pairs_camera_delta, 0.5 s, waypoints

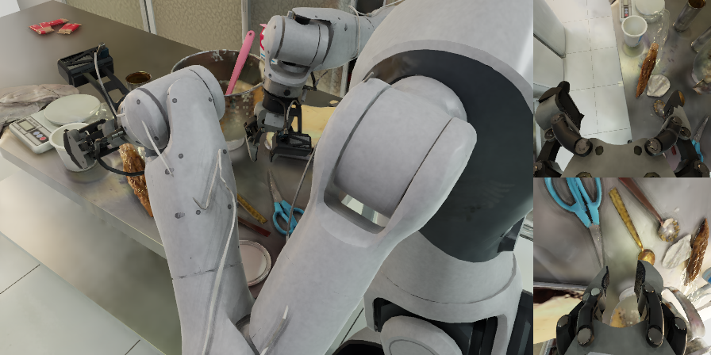R -10 -44 942, -25 82 51, -95 -10 -30, 37. L -257 -70 743, -61 6 79, 69 -47 56, 121. Camera 677, 0 -76 -65

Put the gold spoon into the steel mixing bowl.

R: position x=-25 y=+71 z=-16 rotation rx=+15.9 ry=-14.2 rz=-20.4 grip=-1
